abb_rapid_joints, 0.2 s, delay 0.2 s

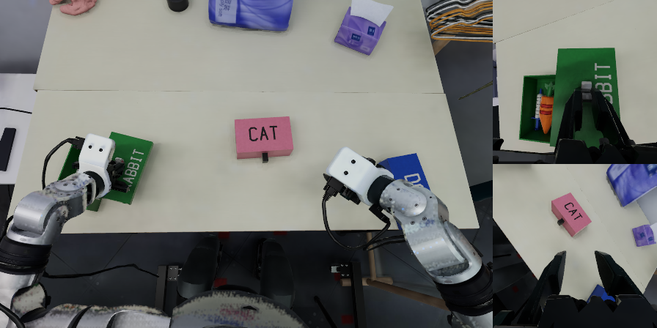R joints -81 -85 54 -23 60 53 35, 315 -124 198, 47 42 -77, 86 -40 31, 43. L joints 9 85 21 -12 -84 62 5, 254 330 100, 58 5 -82, -3 -100 -8, 12. Camera 146 34 691, 27 2 -96, 19 -98 3
T_ROB_R: MoveAbsJ [-80.6,-85.0,54.1,-23.2,59.8,53.1,35.3], vmax, fine, tool0;
T_ROB_R: g_MoveTo 42.6;
T_ROB_L: MoveAbsJ [9.5,84.7,21.2,-12.2,-83.5,61.6,5.4], vmax, fine, tool0;
T_ROB_L: g_MoveTo 12.1;

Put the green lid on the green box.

T_ROB_R: g_MoveTo 42.8;
T_ROB_L: MoveAbsJ [13.9,86.6,27.2,-9.1,-77.8,62.4,-2.3], vmax, fine, tool0;
T_ROB_L: g_MoveTo 0.0;
